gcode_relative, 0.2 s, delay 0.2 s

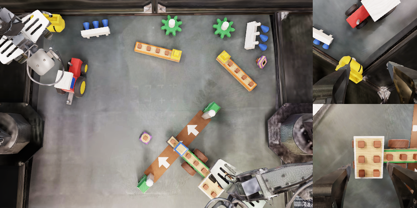R -142 -189 120, -18 16 -97, 68 74 -1, 59. L 242 325 172, 7 3 -100, -70 72 -3, 64. Camera -6 -8 861, 12 1 -99, 0 -100 -1

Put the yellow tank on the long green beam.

T1 G91 G1 X-0.3 Y0.0 Z-1.7 A0.0 B0.0 C0.0 S59.9
T2 G91 G1 X17.6 Y2.7 Z-11.4 A1.2 B-2.3 C6.8 S64.9
